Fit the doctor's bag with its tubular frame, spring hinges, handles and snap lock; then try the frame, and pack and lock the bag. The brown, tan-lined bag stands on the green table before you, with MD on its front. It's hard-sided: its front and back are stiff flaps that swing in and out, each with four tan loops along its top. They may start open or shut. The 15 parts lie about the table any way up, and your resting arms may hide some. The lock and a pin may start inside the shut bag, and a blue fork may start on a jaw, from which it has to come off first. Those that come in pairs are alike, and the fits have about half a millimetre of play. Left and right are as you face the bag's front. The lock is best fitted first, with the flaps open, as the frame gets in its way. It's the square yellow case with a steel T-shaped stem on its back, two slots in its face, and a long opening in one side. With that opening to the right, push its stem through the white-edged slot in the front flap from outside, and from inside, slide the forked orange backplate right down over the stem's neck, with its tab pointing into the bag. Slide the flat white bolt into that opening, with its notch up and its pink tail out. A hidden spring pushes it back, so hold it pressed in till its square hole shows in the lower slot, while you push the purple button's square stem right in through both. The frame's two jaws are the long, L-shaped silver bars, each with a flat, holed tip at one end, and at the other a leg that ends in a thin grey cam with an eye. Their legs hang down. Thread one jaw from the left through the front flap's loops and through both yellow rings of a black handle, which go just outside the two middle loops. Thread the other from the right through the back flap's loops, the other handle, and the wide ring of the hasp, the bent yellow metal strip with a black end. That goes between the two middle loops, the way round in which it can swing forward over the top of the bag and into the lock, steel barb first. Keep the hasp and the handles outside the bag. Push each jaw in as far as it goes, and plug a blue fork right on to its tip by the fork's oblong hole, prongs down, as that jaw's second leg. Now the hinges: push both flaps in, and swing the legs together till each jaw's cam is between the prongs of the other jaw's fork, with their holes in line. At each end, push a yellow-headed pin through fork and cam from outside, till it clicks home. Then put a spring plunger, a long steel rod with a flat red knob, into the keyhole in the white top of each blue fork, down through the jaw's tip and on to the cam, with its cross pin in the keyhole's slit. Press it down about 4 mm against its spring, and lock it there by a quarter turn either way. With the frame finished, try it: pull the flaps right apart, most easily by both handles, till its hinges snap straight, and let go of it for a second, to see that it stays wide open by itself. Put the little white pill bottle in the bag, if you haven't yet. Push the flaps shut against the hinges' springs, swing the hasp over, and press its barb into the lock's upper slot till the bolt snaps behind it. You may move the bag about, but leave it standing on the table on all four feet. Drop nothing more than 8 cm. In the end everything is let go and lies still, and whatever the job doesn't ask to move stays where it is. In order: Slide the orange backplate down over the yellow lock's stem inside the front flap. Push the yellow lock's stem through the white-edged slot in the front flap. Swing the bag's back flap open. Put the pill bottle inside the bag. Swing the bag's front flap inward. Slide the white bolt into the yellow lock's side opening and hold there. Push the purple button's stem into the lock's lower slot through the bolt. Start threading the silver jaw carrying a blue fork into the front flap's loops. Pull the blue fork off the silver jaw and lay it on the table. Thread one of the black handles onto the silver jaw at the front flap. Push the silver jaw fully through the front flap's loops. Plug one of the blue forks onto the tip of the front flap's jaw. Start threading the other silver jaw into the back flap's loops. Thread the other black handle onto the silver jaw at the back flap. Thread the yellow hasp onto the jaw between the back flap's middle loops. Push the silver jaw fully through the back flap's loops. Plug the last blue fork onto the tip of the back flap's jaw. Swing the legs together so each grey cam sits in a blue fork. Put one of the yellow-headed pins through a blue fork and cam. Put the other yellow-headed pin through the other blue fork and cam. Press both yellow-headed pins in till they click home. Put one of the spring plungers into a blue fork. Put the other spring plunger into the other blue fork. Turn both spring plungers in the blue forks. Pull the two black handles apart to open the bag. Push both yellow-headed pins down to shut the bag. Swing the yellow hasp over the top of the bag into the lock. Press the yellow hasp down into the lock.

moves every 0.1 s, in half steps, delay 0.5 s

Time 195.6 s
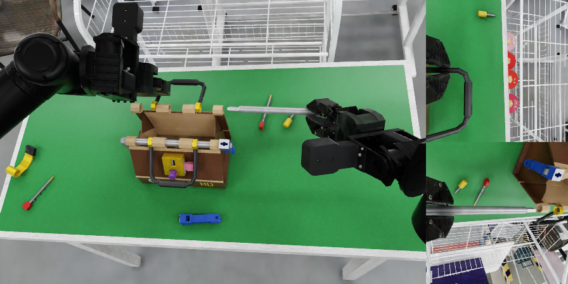C564 R521684343457560568509429569014e577617223 L442688365504592539599501487008e376622291

hold
hold
R496500498498496500490
R492500499
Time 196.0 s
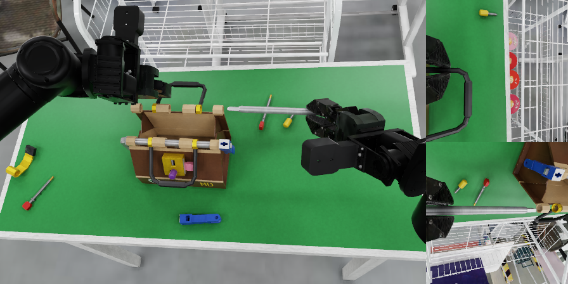C564 R521684343457560568509429569014e577617223 L442689365504592539599501487008e376622291

hold
hold
R504502500
hold
hold
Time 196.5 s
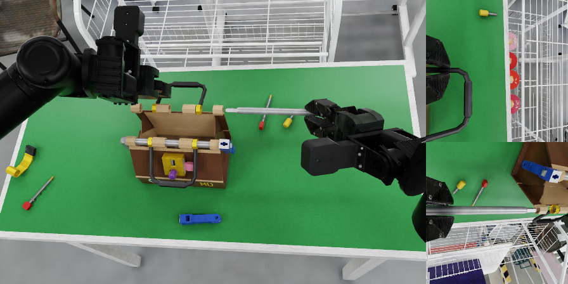C564 R519684343456560566508429570014e577617224 L442689365504592539599501487008e376622291

hold
hold
R504502500
R504504500
R504504500
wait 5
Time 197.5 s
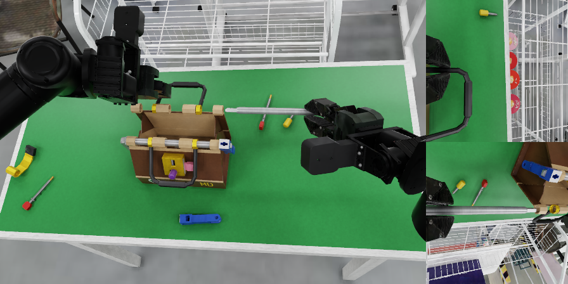C564 R520684343456561566508429570014e577617224 L442689364504592539599501487008e376622291

hold
R500502498
R494502499
R488502499
R484500500
R482500500
R482500502
R482500502
R484500502
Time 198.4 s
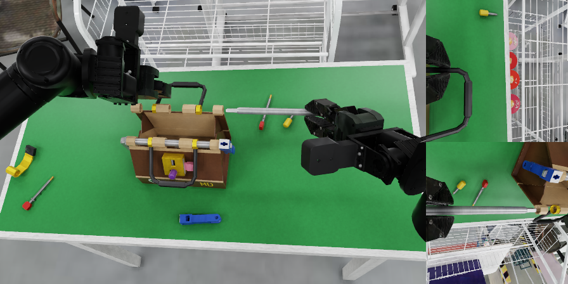C564 R519684343456561566508429570014e577617224 L442689364504592539599501487008e376622291

R484500502
R484498502
R482498502
R482498502
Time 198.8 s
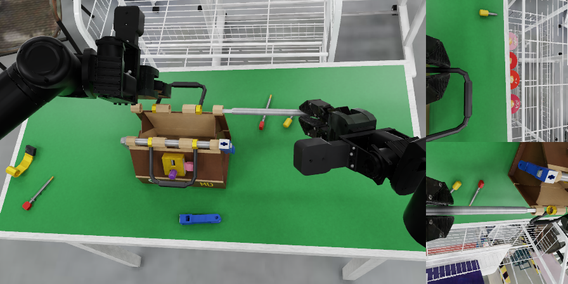C564 R516684343456561566508429570014e576618225 L442689364504592539599501487008e376622291

R482498502
R484500502
R484500502
R490500501
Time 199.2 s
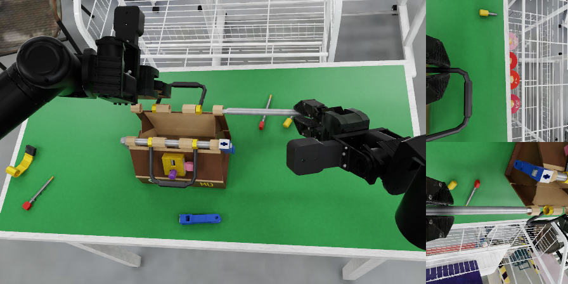C564 R514684344456561566508429570014e576618226 L442689364504592539599501487008e376622291

R494500501
hold
hold
hold
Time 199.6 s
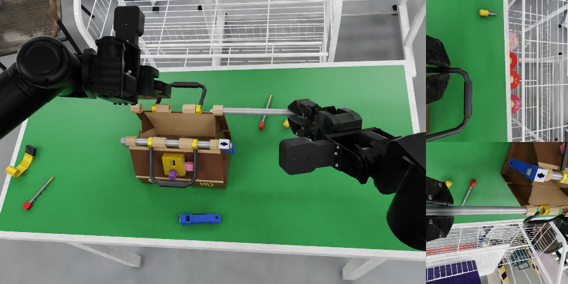C564 R511684344456561566508429570014e575619227 L442689364504592539599501487008e376622291

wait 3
R492500499
R488500499
R488500501
R488500501
R486500502
R488500501
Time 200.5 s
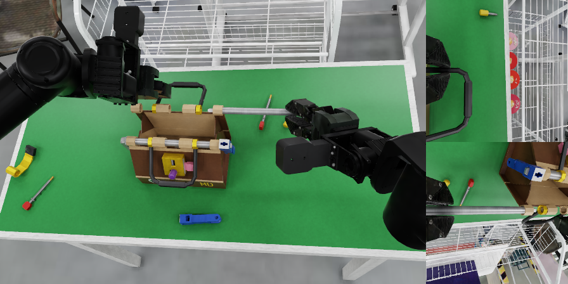C564 R510684344456561566508429570014e575619228 L442689364504592539599501487008e376622291

R488500501
R486500502
R488498499
R490498501
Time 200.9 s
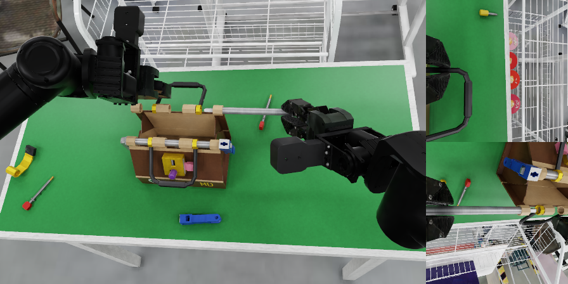C564 R508684345456561566508429570014e575620229 L442689364504592539599501487008e376622291

R486500502
R486500502
R486500500
R486500500
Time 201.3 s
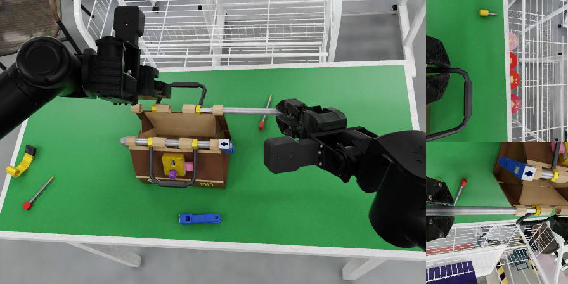C564 R506685345456561566508429570014e574620230 L442689364504592539599501487008e376622291

R488500499
R488500501
R484500502
R486500500
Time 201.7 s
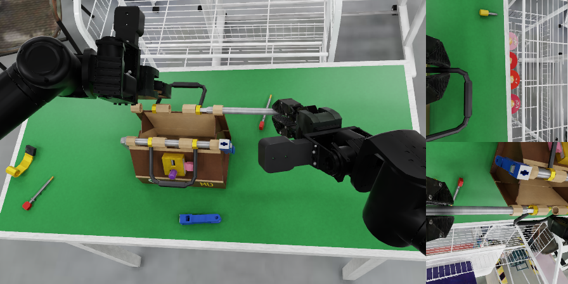C564 R504685345456561566508429570014e574621231 L442689364504592539599501487008e376622291

R488498499
R486500500
R486500502
R490500499
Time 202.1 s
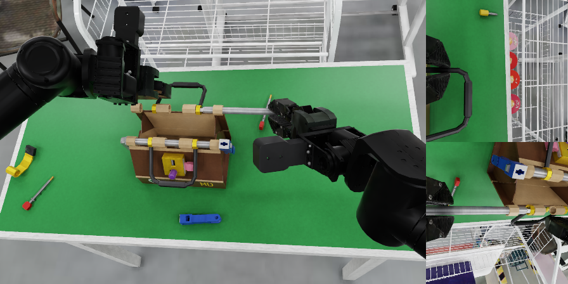C564 R501685346456561566508429570014e573621232 L442689364504592539599501487008e376622291

R496500498
hold
hold
hold
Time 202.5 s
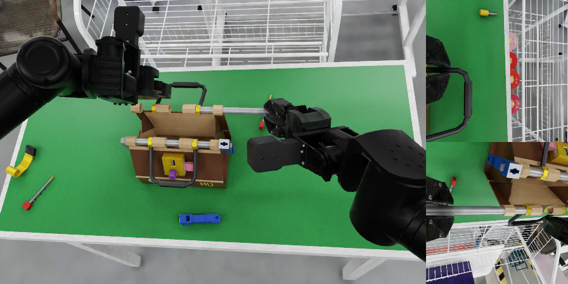C564 R499685346457561566508429570014e573622233 L442689364504592539599501487008e376622291

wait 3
L500500500500500500514
L500500500500500500514
L500500500500500500512
L500500500500500500505
hold
hold
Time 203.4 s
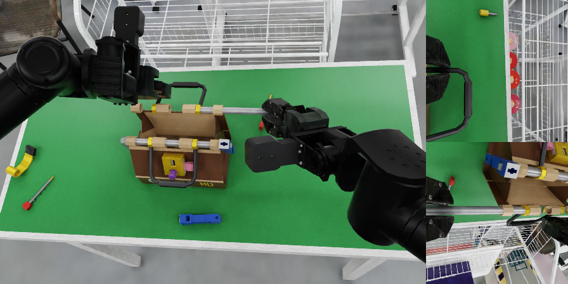C564 R499685346456561566508429570014e573622234 L442689364504592539599501487008e376622291

hold
L497464492
L494428485
L470440499502504498528
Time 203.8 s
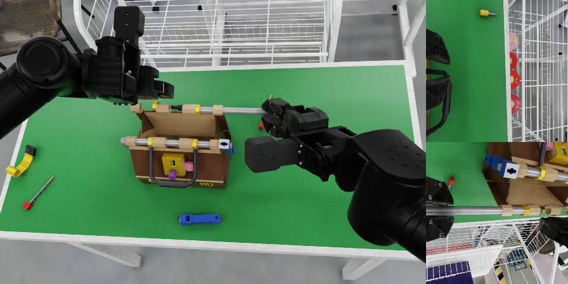C564 R499684346456561566508429570014e573622234 L442689364504592539599501487020e375621291

L443476511504506498528
L429498514502504500522
L437504511502504500508
L435510513502504500500
L429514514502504500500
L457510509
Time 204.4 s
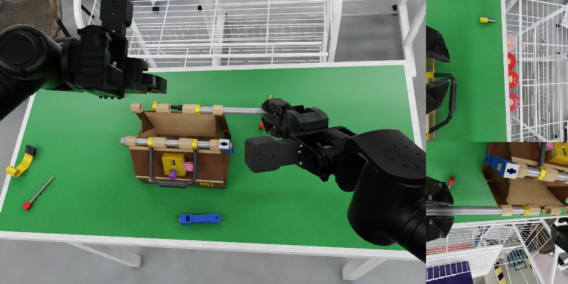C564 R499684346456561566508429570014e573622234 L435680364505592539599501485040e370618291

L454512505500502500500
L444516502500506498500
L424520505500504500500
L456510501
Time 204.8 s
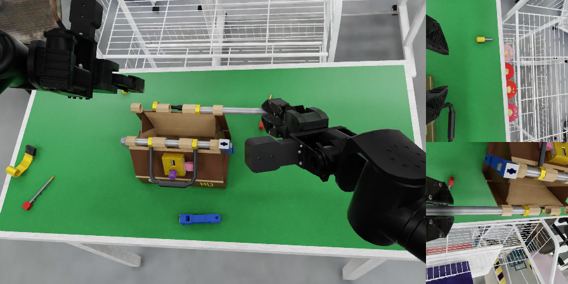C564 R499684346456561566508429570014e573622234 L422682366507591540598501482047e362617288

L459512495500504500500
L447518490502506498500
L426524486502506500500
L458516489
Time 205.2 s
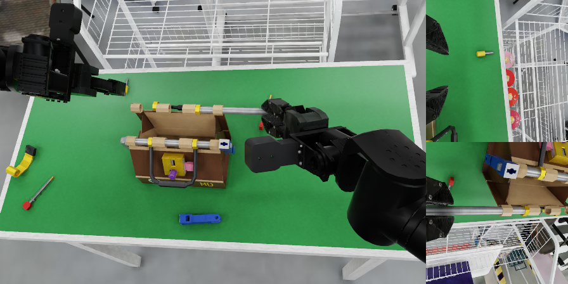C564 R499684346456561566508429570014e573622234 L413685367508591540598501479047e356617285

L464514484500504498500
L451518479500506498500
L429526476500504500500
L464516484
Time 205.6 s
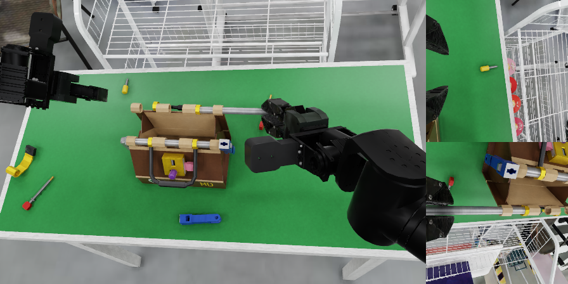C564 R499684346456561566508429570014e573622234 L400689366510591541597501476047e349617280

L462516484502504500500
L452518481502508500500
L431524476502506500500
L462516482
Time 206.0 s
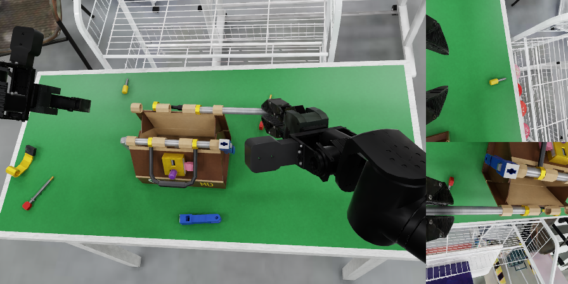C564 R498684346456561566508429570014e573622234 L390692363512591541596500473047e342617275

L460518480500506500500
L451518479502508498500
L429524474500506500500
L462518482
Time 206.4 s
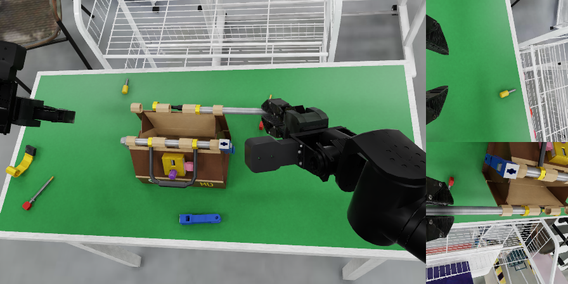C564 R498684346456561566508429570014e573622234 L381695360513590542595500469047e336617269

L464518484500506500500
L452520481502508498500
L433526476502506500500
L460518482
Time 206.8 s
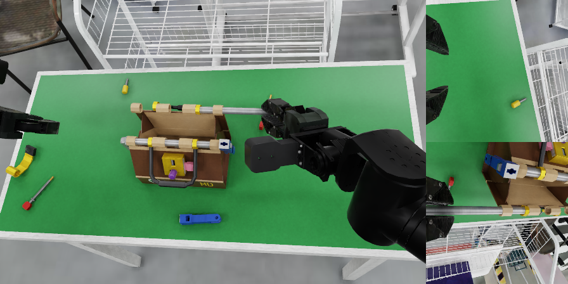C564 R498684346456561566508429570014e573622234 L369699356516589542593500464047e330616262

L470516483500504500500
L472512487500506500500
L466514486500504500500
L475512491
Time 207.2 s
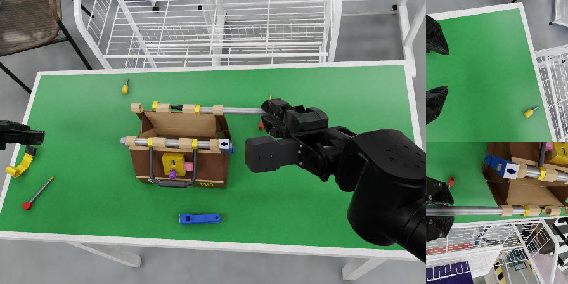C564 R498684346456561566508429570014e573622234 L359703353518589543592500460047e326615256

L477512491500502500500
L483508492
L483506494
L485506496500502500500
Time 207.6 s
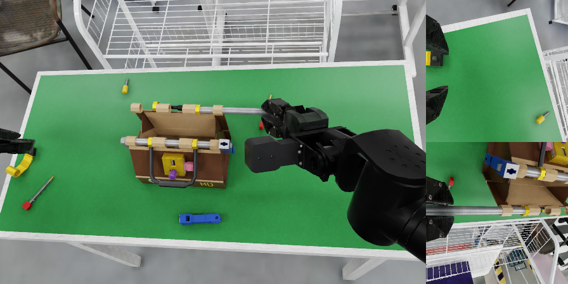C564 R498684346456561566508429570014e573622234 L354705350520588542590500457047e324614252

L485506494
L485508494
L489506495
L496502496
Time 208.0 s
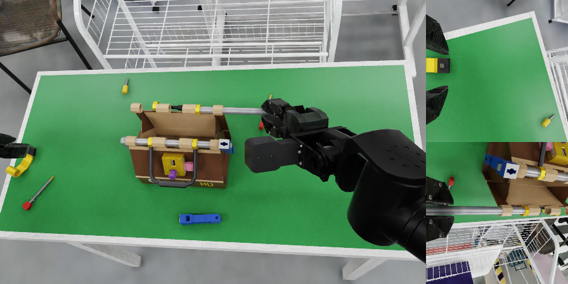C564 R498684346456561566508429570014e573622234 L350707349520588542590501456047e323614250

hold
hold
hold
L502518504500502498500
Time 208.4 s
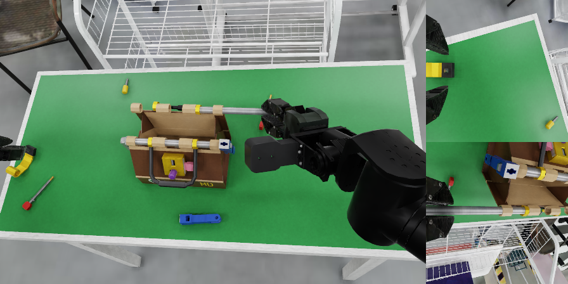C564 R498684346456561566508429570014e573622234 L348708348520588542589501455047e323614249

L505532507
L502532502
L502524502
L501522506
L502522504
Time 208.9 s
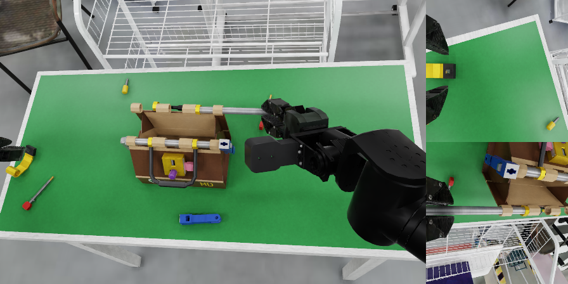C564 R498684346456561566508429570014e573622234 L347708348521588542589501455047e323614249

L500520502
L500518502
L500512502
L500510502
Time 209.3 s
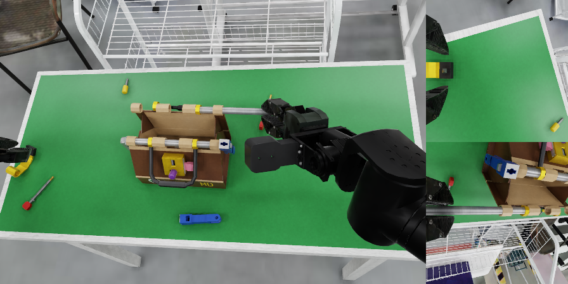C564 R498684346456561566508429570014e573622234 L349714350522588542589500454047e324616251

L500512504
L500514502500502500500
L498508502
hold
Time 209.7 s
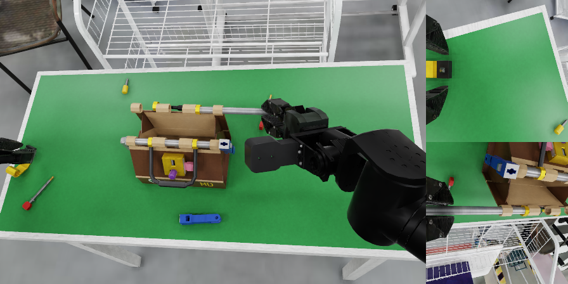C564 R498684346456561566508429570014e573622234 L349717350522588542589500454047e325617252

L500500500500500500460
L502500500500500500460
L500500500500500500461
L500500500500500500475
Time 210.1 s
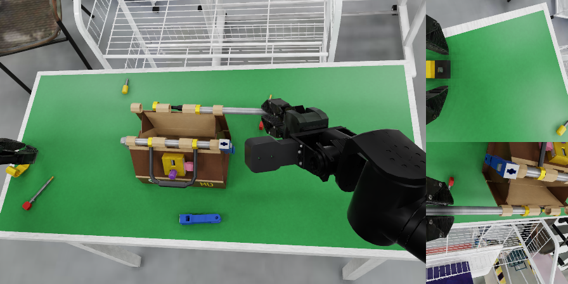C564 R498684346456561566508429570014e573622234 L349719350522588542589500454047e325618253

L500500500500500500474
L500500500500500500474
hold
hold
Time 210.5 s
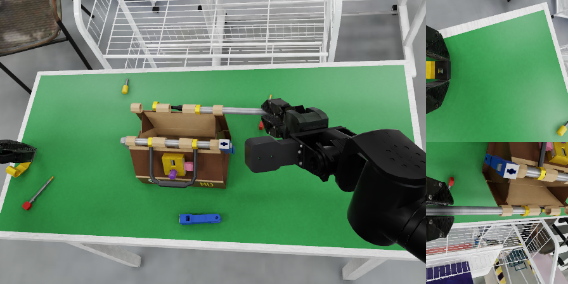C564 R498684346456561566508429570014e573622234 L349719350522588542589500454027e325618253

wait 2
L497470494
L493438489500498502490
L518418500504496500490
L551416508504496498490
L570440514502496498490
L569460520504496498490
L573474518
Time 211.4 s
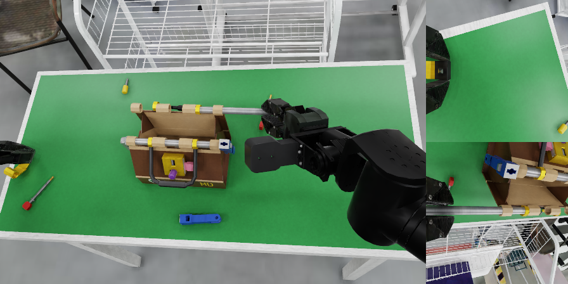C564 R498684346456561566508429570014e573622234 L348714348521589541589500454027e324616252

L546482513
L550478516502498498490
L556478518502494498490
L571472522502496496490
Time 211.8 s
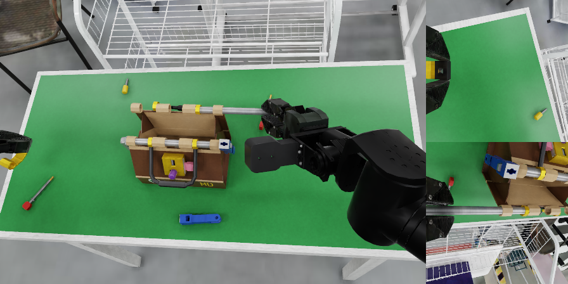C564 R498684346456561566508429570014e573622234 L359702350521588543591499458027e324613252

L546480515
L544478517502498498490e516516520
L553476520502494498490e521520526
L573472522502496496490
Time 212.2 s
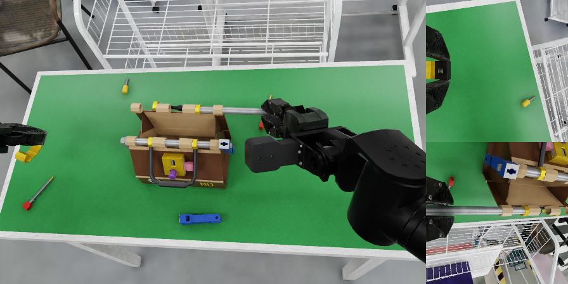C564 R498684346456561566508429570014e573622234 L371698353521587544592498460027e326615256

L544482515
L544478517502496498490
L553474520502494498490
L571468524502496496490
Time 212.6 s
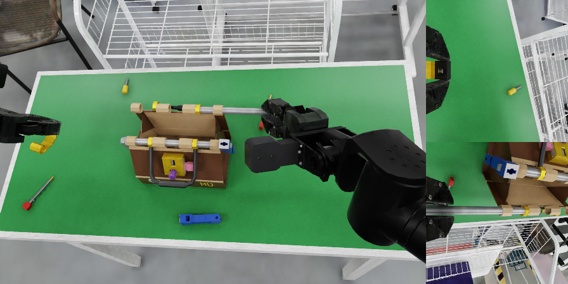C564 R498684346456561566508429570014e573622234 L379695356521587545592497462027e329616261

L542478519
L542478519504496498490
L551474522502494498490
L571466524502496496490
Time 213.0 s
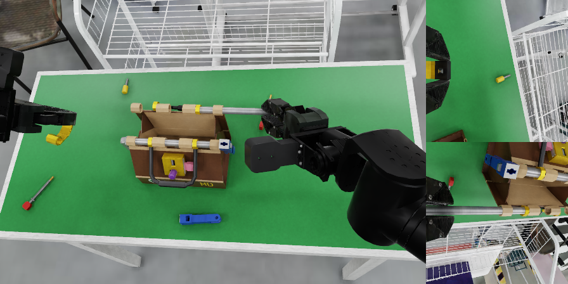C564 R498684346456561566508429570014e573622234 L390691358521587546594496465027e334618266

L543474521
L542478519502494498490
L553474522502492498490e537512526
L571468522504494496490
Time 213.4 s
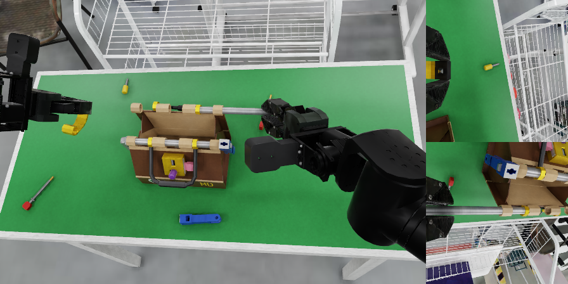C564 R498684346456561566508429570014e573622234 L403686362521586547594494468027e340620272

L544480515
L546486513500496496490
L558482513502492496490
L574478512502492496490
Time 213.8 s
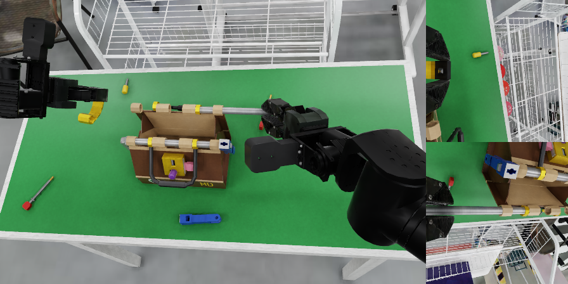C564 R498684346456561566508429570014e573622234 L413681366520585549596494471027e347620278

L549488506
L549490504502496496490
L559492505502492496490
L578494497501492494490
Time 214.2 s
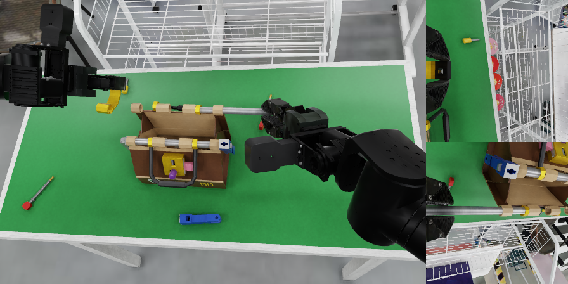C564 R498685346456561566508429570014e573622234 L422678369520584550596492475027e353622282

L552496498502494496490
L546500497500494498490
L552500498500494498490
L558502493500496496490e541522507
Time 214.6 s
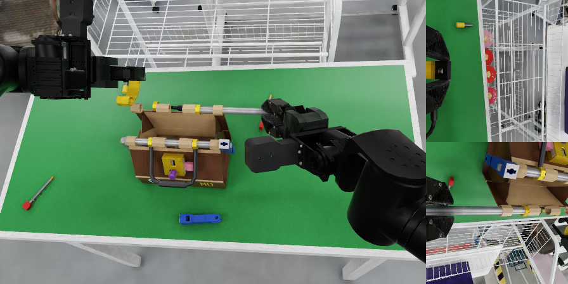C564 R498685346456561566508429570014e573622234 L436675370520583552597489480027e361623286

L540502497502494496490e530522503
L534500498500494496490
L520498498
L510506499
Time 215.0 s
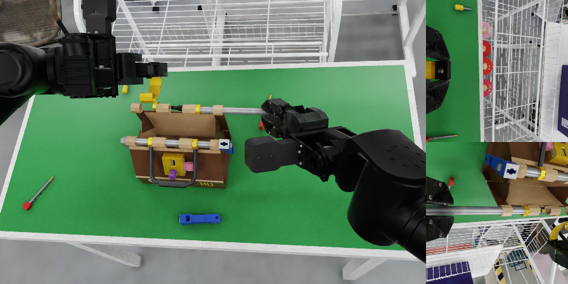C564 R498685346456561566508429570014e573622234 L447674370520582553598487484027e368626288

L502514504
L506518499
L506518499
L506516499
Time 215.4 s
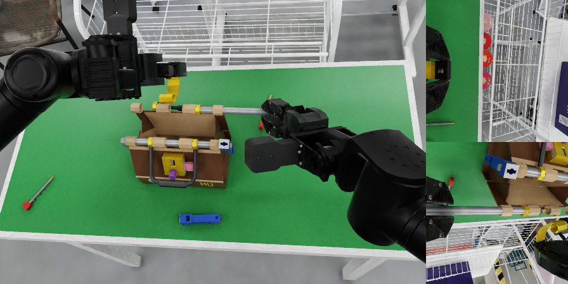C564 R498685346456561566508429570014e573622234 L454675369519582554598486487027e373628289

L506516499500498498490
L504514500
L504508498
L504502500
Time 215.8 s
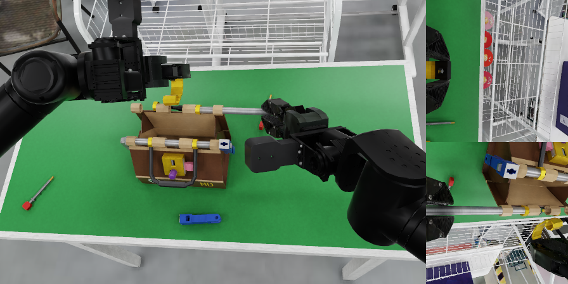C564 R498685346456561566508429570014e573622234 L455677369519582554598486487027e374629289

hold
hold
hold
hold
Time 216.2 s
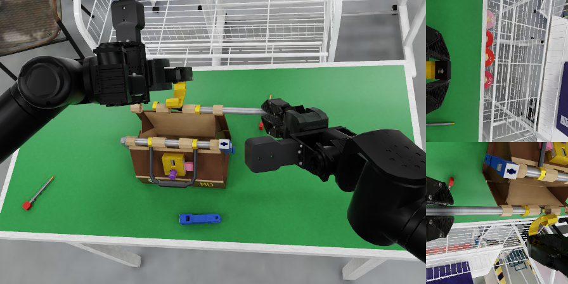C564 R498685346456561566508429570014e573622234 L455680369519582554598485488027e375630289

hold
L500502500
L500508500
L500516500
L498514498
L498508498
L496508496
L492508497
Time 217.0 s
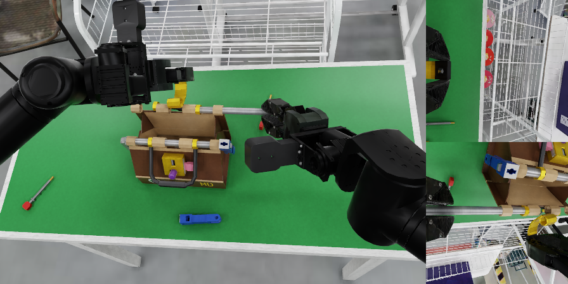C564 R498685346456561566508429570014e573622234 L456680369519582554598485488027e375630289

L492510497501502508490
L494510497501502512490
L500504496501500512490
L498500500501500510490
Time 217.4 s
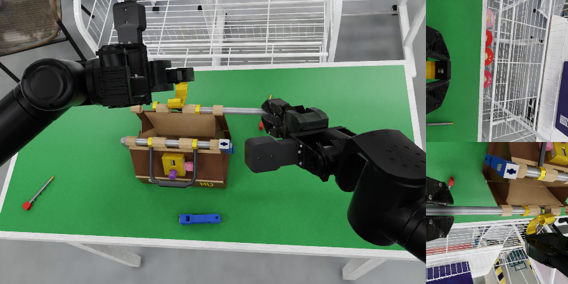C564 R498685346456561566508429570014e573622234 L456680370520581555598484488027e375631289

L498500500501500510490
L496500502501500512490
L498500502501500512490
L498502500501500510490
